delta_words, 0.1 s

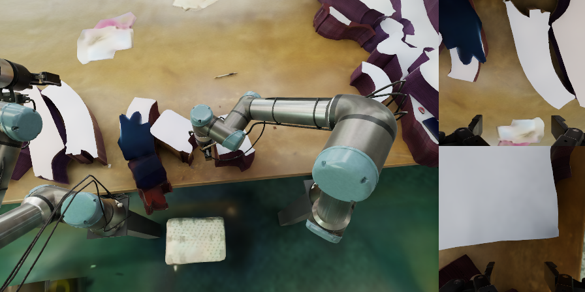R -66 980 414, 0 100 0, 18 0 -98, 64. L -575 628 505, -5 87 49, -99 0 -11, 87. Camera 1058, -1 91 41, 100 1 0

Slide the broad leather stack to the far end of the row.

R right 17 down 27 away 4 tipaway 1 tipright 5 open 1
